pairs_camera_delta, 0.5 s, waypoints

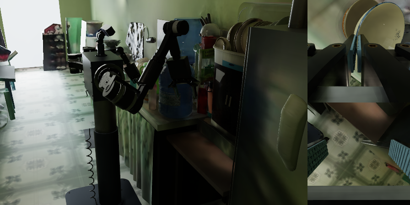R 162 -26 1390, 28 86 42, 86 -2 -52, 84. L -106 -133 2388, 49 85 18, 84 -40 -37, 3. Camera 908, 0 -94 -34

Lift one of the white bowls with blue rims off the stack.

R: rotation rx=-0.1 ry=-0.1 rz=+0.0 | L: position x=-113 y=+13 z=-158 rotation rx=-7.3 ry=+26.1 rz=+20.9 grip=-3
